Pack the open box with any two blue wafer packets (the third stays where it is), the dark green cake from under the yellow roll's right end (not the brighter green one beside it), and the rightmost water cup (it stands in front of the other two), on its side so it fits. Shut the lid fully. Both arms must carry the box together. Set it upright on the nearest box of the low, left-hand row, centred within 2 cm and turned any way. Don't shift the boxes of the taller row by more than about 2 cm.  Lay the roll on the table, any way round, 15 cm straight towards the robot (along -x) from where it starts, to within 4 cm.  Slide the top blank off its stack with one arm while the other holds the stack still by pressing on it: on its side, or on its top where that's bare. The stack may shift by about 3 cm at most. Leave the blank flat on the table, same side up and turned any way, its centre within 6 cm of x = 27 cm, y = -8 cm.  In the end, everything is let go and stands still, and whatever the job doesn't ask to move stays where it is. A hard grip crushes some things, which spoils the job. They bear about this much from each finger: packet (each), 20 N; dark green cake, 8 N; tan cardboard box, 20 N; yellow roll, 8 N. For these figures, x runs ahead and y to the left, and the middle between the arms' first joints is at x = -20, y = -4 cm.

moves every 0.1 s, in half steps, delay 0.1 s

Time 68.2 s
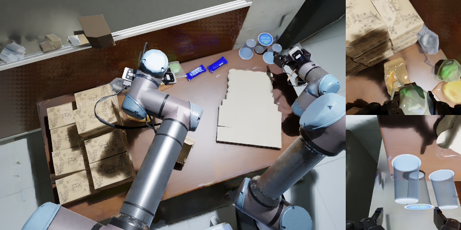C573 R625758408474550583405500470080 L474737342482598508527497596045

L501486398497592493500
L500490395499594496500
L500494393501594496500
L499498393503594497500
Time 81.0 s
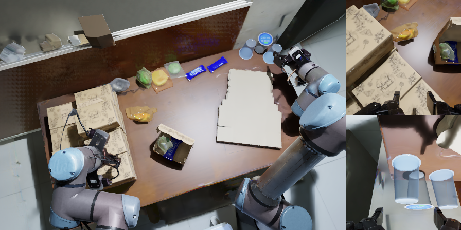C573 R625758408474550583405500470080 L442732282510597522590501457044

L322452411
L322448392
L330446376503500497500
L330442357
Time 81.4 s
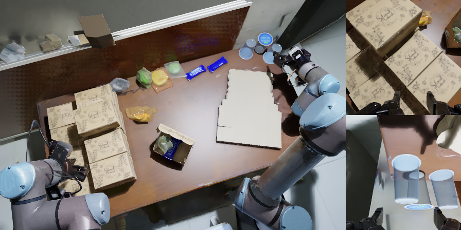C573 R625758408474550583405500470080 L418726271511597521590500457044

L339440347507500496500
L360442346507498496500
L384448358509498498500
L411456378507498497500
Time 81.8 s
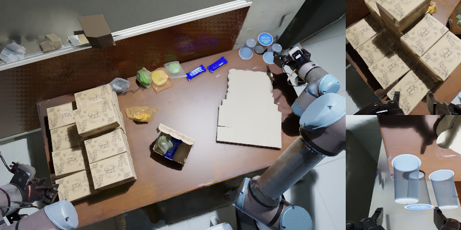C573 R625758408474550583405500470080 L398719254512596523590499457044

L437468409506498499500
L463478440
L480488464
L490492481
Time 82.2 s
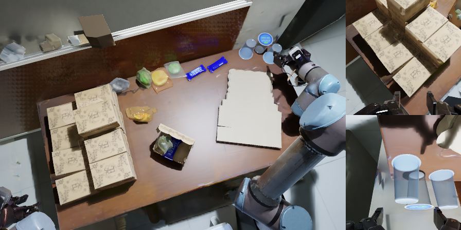C573 R625758408474550583405500470080 L390715242512596526590500457044

L496496491
L497498495
hold
hold
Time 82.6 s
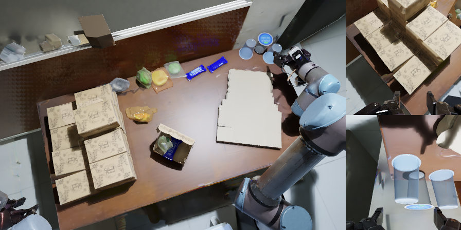C573 R625758408474550583405500470080 L389714241512596526591500457044

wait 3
R499512506
R498524510
R497534514
R496540518
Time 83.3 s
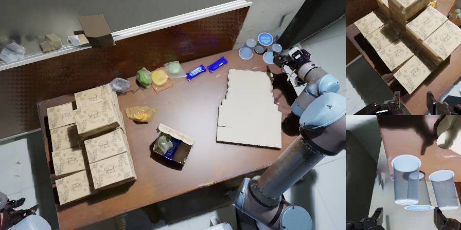C573 R625759409474550583405500470080 L388714240512596527591500458044

R496542518
R496542518
R496540518
R497532514
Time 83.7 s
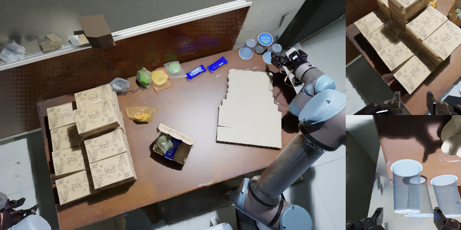C573 R625764411474550583405500470080 L388714240512596527591500458044

R497528512
R497526512
R497526512
R497526512
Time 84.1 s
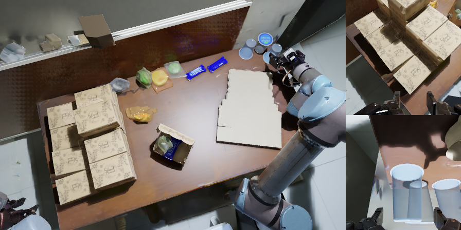C573 R624768412474550583405500470080 L389714241512596527591500458044

R497524512
R498522510
R498520510
R498518508
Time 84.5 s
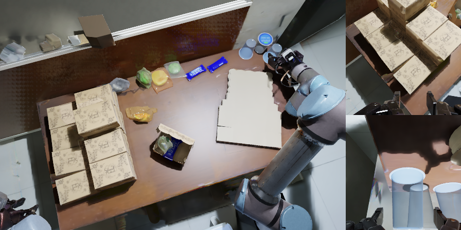C573 R624771413474550583405500470080 L389714240512596527591500458044

R498516508
R499516506
R499514506
R499512506
